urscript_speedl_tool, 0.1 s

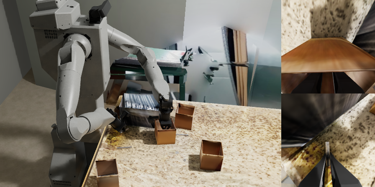R -113 1304 1480, 39 86 33, 65 -1 -76, 12. L 152 1249 1423, 0 100 0, -7 0 100, 23. Camera 1321, 0 56 83, 100 0 0

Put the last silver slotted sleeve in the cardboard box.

speedl(in_tool([0.006, 0.002, -0.003, 0.00, 0.00, 0.00]), a=5) # right
rq_move(255) # right
speedl(in_tool([0.000, 0.000, 0.000, 0.00, 0.00, 0.00]), a=5) # left
rq_move(187) # left
